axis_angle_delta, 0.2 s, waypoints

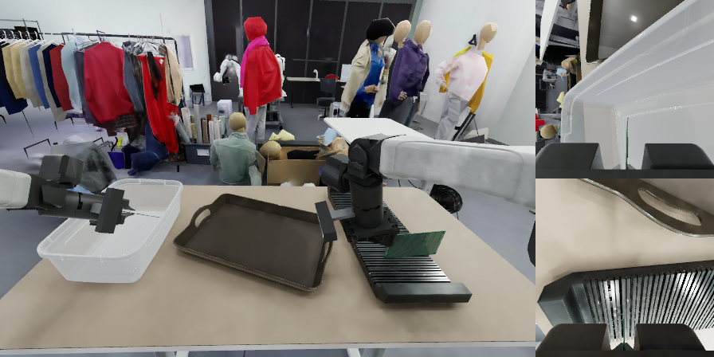R 395 -276 106, 13 -29 -95, 99 0 13, 1. L 537 367 83, 60 -56 -57, -61 14 -78, 7. Camera -16 17 477, 89 -4 -46, -3 -100 3

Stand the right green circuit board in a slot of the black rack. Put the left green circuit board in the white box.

right position: 0.2 -0.1 -1.2; rotation: 0.52 0.74 0.42 1.1; gripper: 0.0
left position: 0.0 0.0 0.0; rotation: 0.00 -1.00 0.00 0.2; gripper: 4.8
